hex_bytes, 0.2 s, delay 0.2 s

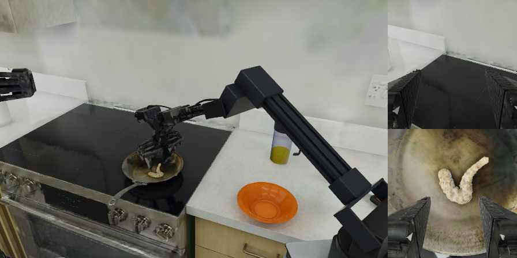R -120 567 811, -23 93 30, 78 -1 62, 49. L -360 184 564, -14 3 99, 99 0 14, 66. Camera 627, 0 48 88, 100 0 0

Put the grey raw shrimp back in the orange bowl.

80C8087FB8008008003D8800800800800800800000
